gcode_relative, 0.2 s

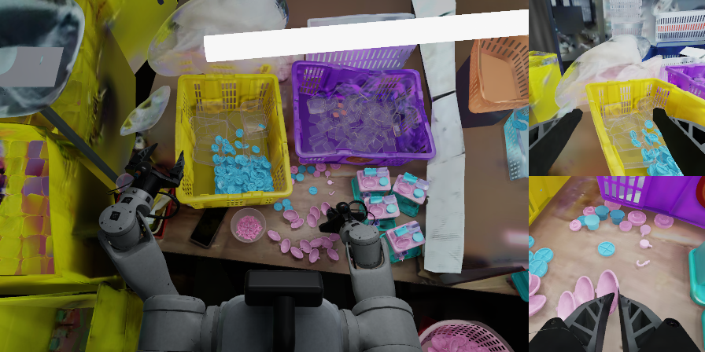R 383 -187 59, 63 22 -74, 33 -94 0, 9. L 460 308 324, 94 -24 -24, -25 -97 -2, 82. Camera 16 27 1188, 39 1 -92, 3 -100 0

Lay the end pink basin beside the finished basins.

T1 G91 G1 X-2.6 Y-7.2 Z-3.1 A0.0 B0.1 C-1.4 S0.0
